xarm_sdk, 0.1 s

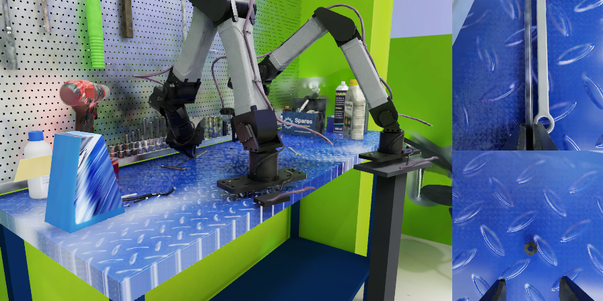R 399 26 44, 36 22 -91, 52 -85 0, 32. L 366 217 15, 40 -45 -80, -76 -65 -2, 4. Camera -555 672 241, 83 -52 -21, -53 -85 -1
right.set_servo_cartesian([398.9, 25.7, 43.5, -179.8, -24.8, 31.4])
right.set_gripper_position(303)
left.set_servo_cartesian([366.4, 216.9, 14.9, -178.9, -36.9, -50.2])
left.set_gripper_position(42)

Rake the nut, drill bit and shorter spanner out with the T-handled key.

right.set_servo_cartesian([397.3, 26.9, 40.4, -179.8, -24.5, 31.9])
right.set_gripper_position(290)
left.set_servo_cartesian([359.6, 205.0, 14.1, -180.8, -37.3, -51.5])
left.set_gripper_position(4)
